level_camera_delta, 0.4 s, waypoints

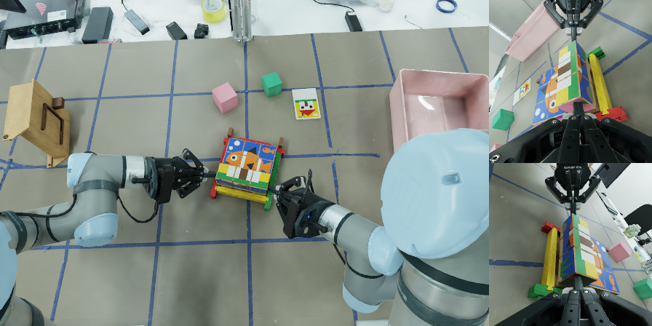R 42 727 253, -64 50 58, 22 -61 76, 0. L -116 726 296, 85 50 16, -22 61 -76, 1. Camera 801, -4 91 41, 100 4 0

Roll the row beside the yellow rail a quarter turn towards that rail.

R499504502501499502500 L502504502500500501499
